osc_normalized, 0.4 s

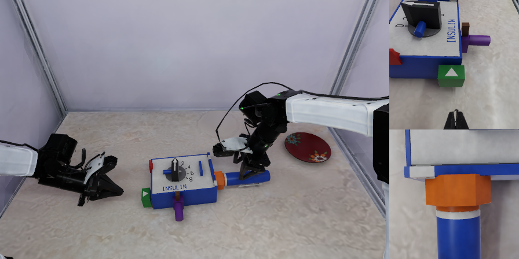R 327 -121 101, -2 37 -93, 99 12 3, 59. L 259 221 88, 8 -86 -51, -99 -13 6, 0. Camera -169 10 665, 77 0 -64, 0 -100 0

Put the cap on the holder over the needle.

[0.000, 0.002, 0.069, -0.001, 0.004, 0.001, -0.24, 0.002, 0.002, 0.010, 0.000, 0.000, 0.000, 1.00]
